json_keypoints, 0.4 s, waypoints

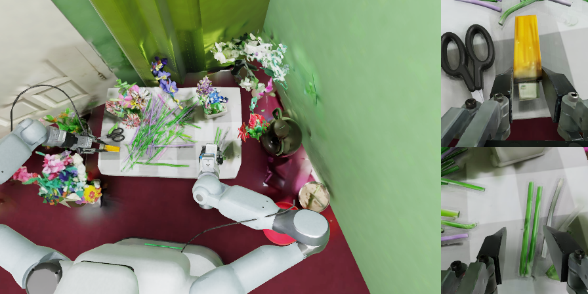R 468 -161 73, 61 2 -79, 7 -100 2, 37. L 420 287 25, 0 -67 -74, -100 1 0, 25. Camera 267 -216 1441, 15 2 -99, 11 -99 0
{"right": {"points": [394.7, -164.3, 167.8, 466.3, -133.0, 72.5, 470.3, -189.7, 73.8]}, "left": {"points": [420.6, 367.0, 114.3, 397.7, 286.8, 25.1, 442.6, 286.4, 25.2]}}

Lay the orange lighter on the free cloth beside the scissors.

{"right": {"points": [405.9, -169.1, 131.2, 499.6, -166.4, 51.0, 483.5, -221.4, 50.8]}, "left": {"points": [420.9, 368.9, 100.8, 406.0, 288.8, 11.4, 435.8, 288.7, 11.5]}}
